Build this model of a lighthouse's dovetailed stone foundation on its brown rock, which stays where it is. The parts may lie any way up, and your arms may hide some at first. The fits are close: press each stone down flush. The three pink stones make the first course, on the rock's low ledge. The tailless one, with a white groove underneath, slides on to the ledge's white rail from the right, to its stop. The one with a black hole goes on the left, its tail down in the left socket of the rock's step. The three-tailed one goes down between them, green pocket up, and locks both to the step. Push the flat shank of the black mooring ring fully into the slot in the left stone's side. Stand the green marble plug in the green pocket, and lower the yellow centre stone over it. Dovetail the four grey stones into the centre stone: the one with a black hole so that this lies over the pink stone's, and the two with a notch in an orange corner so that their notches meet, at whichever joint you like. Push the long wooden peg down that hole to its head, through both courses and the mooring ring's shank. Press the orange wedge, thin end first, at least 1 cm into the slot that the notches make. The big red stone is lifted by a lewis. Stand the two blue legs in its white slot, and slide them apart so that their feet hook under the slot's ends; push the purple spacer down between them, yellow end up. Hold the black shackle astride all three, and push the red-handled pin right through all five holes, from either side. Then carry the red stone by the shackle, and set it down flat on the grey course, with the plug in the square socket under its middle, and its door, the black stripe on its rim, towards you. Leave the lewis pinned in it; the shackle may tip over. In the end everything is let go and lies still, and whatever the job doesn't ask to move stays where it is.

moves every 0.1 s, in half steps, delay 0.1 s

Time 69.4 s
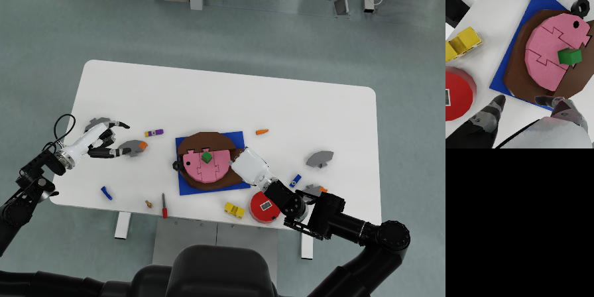C570 R518771333479597515446476580036e600708273 L437735342596524511482530594075e375694251

R625482440494532534500 L603492488435502430500
R623482440496532532500 L595512478432500430500
R622484438494534532500 L590524472430498432500
R617484441494532530500 L582542467426496437500
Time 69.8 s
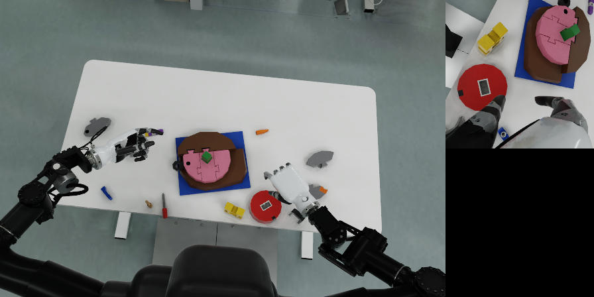C570 R540765321457588520471466589036e613702246 L459731340596474513511573568075e378700263

R611486443496530528500 L578552465424494439500
R591488452495524522500 L572566463420492443500
R576492463495518516500 L566576460416490445500
R553492475499514512500 L563584454415490447500
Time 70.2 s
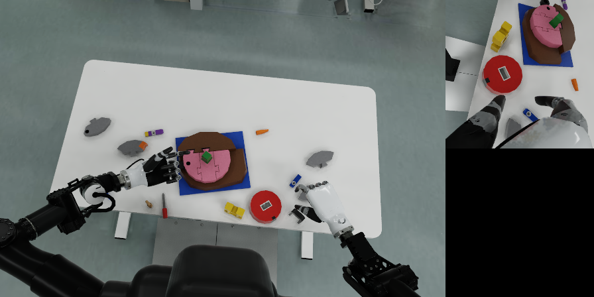C570 R561760309441576527499465594036e613691227 L476741334571447546551584518075e381712271

R541496479499512508500 L563588448415490447500
R529496484498508506500 L566588436417490451500
R523496489500506504500 L569590422417492457500
R512490499 L571586411424494463500
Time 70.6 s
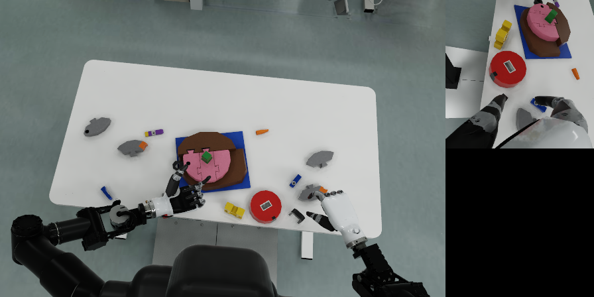C570 R569760304438573530508468595036e612687223 L488759324548465581579558479075e387729274

R503484512506500502500 L568582410430496466500
R500492508 L564576410434496470500
L561572410438498474500
L549560425449498479500
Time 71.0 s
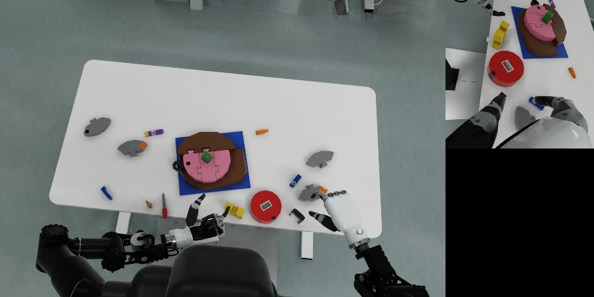C570 R570759305438571532509467594036e611687221 L500773309540495592589526463075e394745271

L540546437459498483500
L532534468471498488500
L527526490482500493500
L521514509492500497500
